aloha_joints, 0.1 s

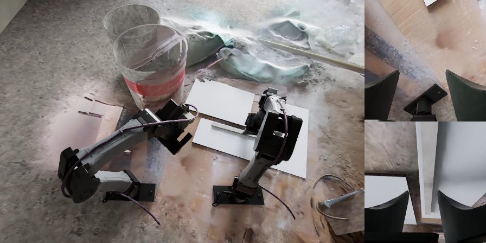R joints -19 100 67 -55 0 89, 306 -299 46, 3 -1 -100, -95 30 -4, 53. L joints -45 69 60 -57 1 1, 172 58 143, 28 -30 -91, -72 -69 1, 86. Camera -187 -4 896, 53 2 -85, 3 -100 -1
[-0.785, 1.202, 1.044, -0.992, 0.013, 0.017, 0.99, -0.337, 1.743, 1.166, -0.957, -0.001, 1.547, 0.61]

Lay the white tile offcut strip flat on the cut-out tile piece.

[-0.785, 1.202, 1.044, -0.992, 0.013, 0.017, 1.00, -0.348, 1.764, 1.109, -0.911, -0.005, 1.527, 0.63]
